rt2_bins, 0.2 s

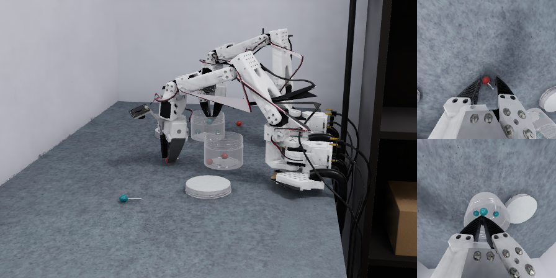R 217 -188 49, 12 -5 -99, 99 2 12, 1. L 260 15 17, 12 -6 -99, 54 -83 12, 31. Camera -4 1124 389, 15 -95 -28, -99 -16 0

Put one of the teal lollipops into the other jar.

0 129 128 122 128 129 128 221 129 128 125 127 124 127 197
